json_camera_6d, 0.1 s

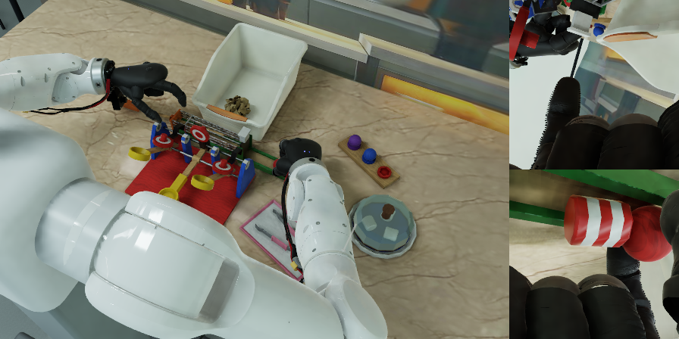R 61 -9 1165, -54 23 81, -47 72 -51, 27, tips -27 -124 195, -20 -163 189, -18 -125 116, -7 -127 104, 11 -118 94. L -188 -132 1116, 57 82 0, 82 -57 9, 51, tips -24 122 213, -18 178 196, -20 130 109, -8 128 98, 9 125 91. Camera 964, 0 -59 -81
{"right": {"position": [0.061, -0.009, 1.165], "rotation": [0.698, 0.658, 0.283, -0.469, 0.718, -0.514], "gripper": 0.027, "thumb": [-0.027, -0.124, 0.195], "index": [-0.020, -0.163, 0.189], "middle": [-0.018, -0.125, 0.116], "ring": [-0.007, -0.127, 0.104], "little": [0.011, -0.118, 0.094]}, "left": {"position": [-0.188, -0.132, 1.116], "rotation": [-0.071, 0.047, 0.996, 0.817, -0.570, 0.085], "gripper": 0.051, "thumb": [-0.024, 0.122, 0.213], "index": [-0.018, 0.178, 0.196], "middle": [-0.020, 0.130, 0.109], "ring": [-0.008, 0.128, 0.098], "little": [0.009, 0.125, 0.091]}}

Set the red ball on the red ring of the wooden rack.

{"right": {"position": [0.064, -0.026, 1.140], "rotation": [0.698, 0.658, 0.283, -0.468, 0.718, -0.515], "gripper": 0.017, "thumb": [-0.027, -0.124, 0.195], "index": [-0.020, -0.164, 0.189], "middle": [-0.018, -0.125, 0.116], "ring": [-0.007, -0.127, 0.104], "little": [0.011, -0.118, 0.094]}, "left": {"position": [-0.188, -0.132, 1.116], "rotation": [-0.072, 0.047, 0.996, 0.817, -0.570, 0.086], "gripper": 0.053, "thumb": [-0.023, 0.122, 0.213], "index": [-0.017, 0.177, 0.196], "middle": [-0.020, 0.130, 0.109], "ring": [-0.008, 0.128, 0.098], "little": [0.009, 0.125, 0.091]}}
